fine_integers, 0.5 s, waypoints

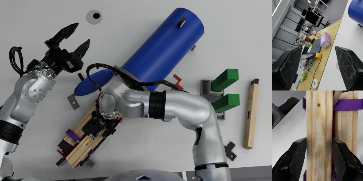R 177 115 121, -38 36 -85, 69 72 -1, 35. L 397 136 281, 78 -60 -15, -44 -36 -82, 49. Camera 123 12 839, 23 -1 -97, -4 -100 0
17660,11503,12085,-9822,-24255,-2676,3477,39697,13578,28076,-15333,16320,-18917,4912

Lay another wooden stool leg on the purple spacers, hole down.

17639,11451,11932,-9664,-24353,-2737,4977,39689,13541,28073,-15333,16320,-18917,5033
